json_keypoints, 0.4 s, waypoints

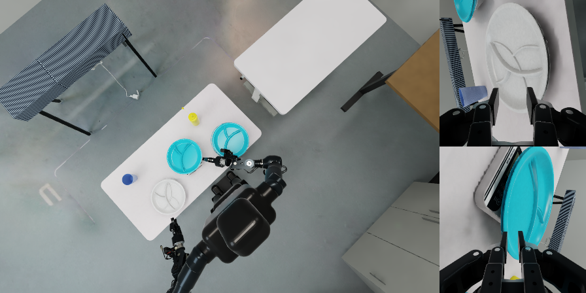R 357 -69 97, 64 50 -58, 45 36 82, 17. L 188 370 123, 78 -24 -58, -55 17 -82, 35. Camera 261 -131 1461, 7 -6 -100, -68 -74 0
{"right": {"points": [279.7, -129.1, 166.0, 348.8, -75.3, 81.9, 365.2, -62.0, 111.9]}, "left": {"points": [94.6, 398.6, 192.6, 172.9, 374.3, 100.7, 203.2, 365.1, 145.4]}}

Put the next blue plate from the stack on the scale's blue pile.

{"right": {"points": [203.7, -227.6, 208.5, 279.4, -182.7, 125.0, 296.8, -172.1, 154.0]}, "left": {"points": [94.6, 398.4, 192.5, 172.5, 374.3, 100.2, 203.5, 364.9, 145.6]}}
